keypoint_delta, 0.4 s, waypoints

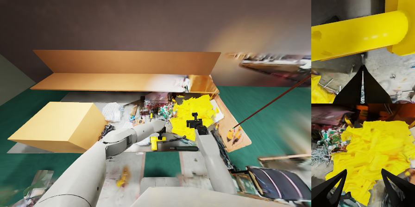R 350 741 430, 7 63 77, 99 -14 3, 89. L 52 927 389, -1 100 1, -99 -1 12, 3. Base. Camera 943, 0 75 66, 100 0 0

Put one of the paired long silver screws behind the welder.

R500500500504499500496501500 L468474502509500499500499501 B500500500
